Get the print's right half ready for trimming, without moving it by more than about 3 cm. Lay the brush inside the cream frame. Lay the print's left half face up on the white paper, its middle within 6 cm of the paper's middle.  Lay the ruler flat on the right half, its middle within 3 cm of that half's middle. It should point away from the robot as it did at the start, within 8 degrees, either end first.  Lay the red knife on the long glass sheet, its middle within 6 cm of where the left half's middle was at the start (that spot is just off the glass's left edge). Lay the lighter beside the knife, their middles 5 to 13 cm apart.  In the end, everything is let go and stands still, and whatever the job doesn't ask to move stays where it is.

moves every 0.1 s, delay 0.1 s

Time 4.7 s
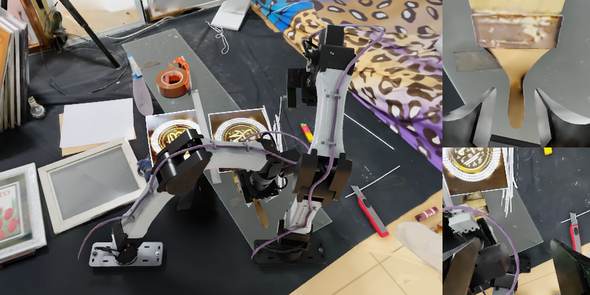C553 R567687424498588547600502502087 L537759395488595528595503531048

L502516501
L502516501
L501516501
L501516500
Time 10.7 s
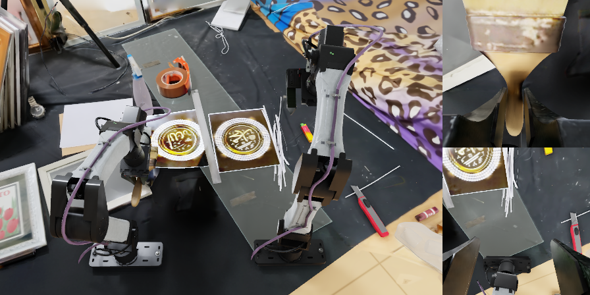C553 R566689424497588547600502502087 L445741400500597526600501496021

R458541530497498499493 L428506514504536498490
R453547537497499499491 L431508518504536498490
R453549543497500498494 L432506522506535498490
R453551545498501498492 L443513519506531499490
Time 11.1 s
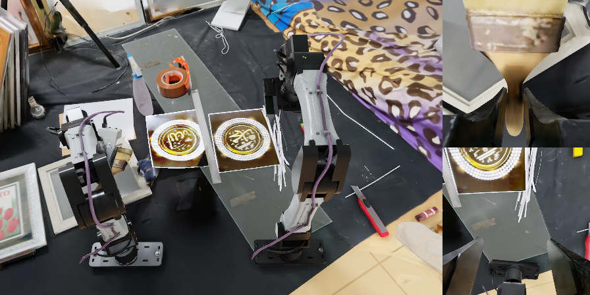C553 R552702430494592539599502511077 L419743401507597524597499475021

R452551545498501498495 L454520516505527499490
R451551543499501499492 L472530512505521498490
R450551542498501499494 L481536514506515499490
R449551542498501499492 L488535514507510500490
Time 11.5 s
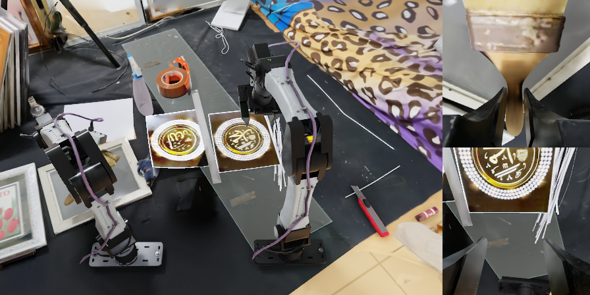C553 R535720442494594533599501515068 L405748402514597521590497457021

R447549542498500499495 L495536511506507499490
R446545545500500500493 L499530508504505498490
R446543544500499500495 L500523507504503498490
R448541540499499500494 L500516506504502499490
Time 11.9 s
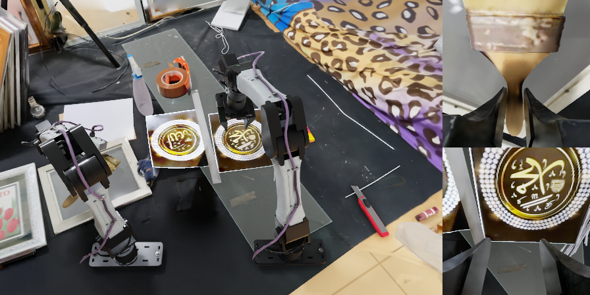C553 R518738453495596526598500518059 L402756404514596523587499452021

R450541536498499499500 L502514504503502498490
R458536528497499499500 L504512502502502497519
R465532520496499498500 L504511502502502497519
R476525509494500497500 L504507501502501497515
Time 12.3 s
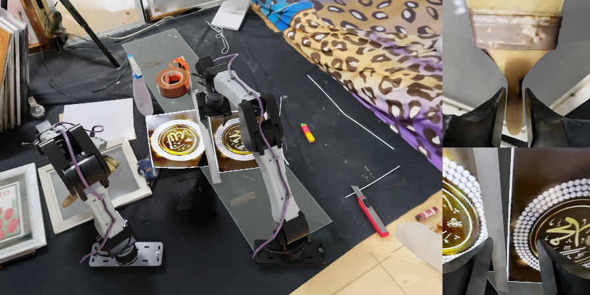C553 R501751467492596528598502521055 L402756405513596524587500451031

R483521502493500496500 L504504501502501497500
R493515493493501496500 L504496500501501497500
R500511487493501496500 L504489500
R504508484493501496500 L504475500
